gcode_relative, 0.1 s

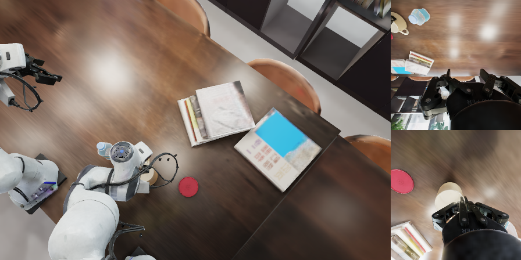R 273 -21 83, -8 5 -100, -63 77 9, 5. L 352 356 393, 47 -1 -89, 1 100 0, 88. Camera 300 -326 1198, 24 20 -95, 64 -77 0

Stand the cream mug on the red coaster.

T1 G91 G1 X12.6 Y-20.2 Z0.8 A0.1 B-0.1 C-3.6 S0.4
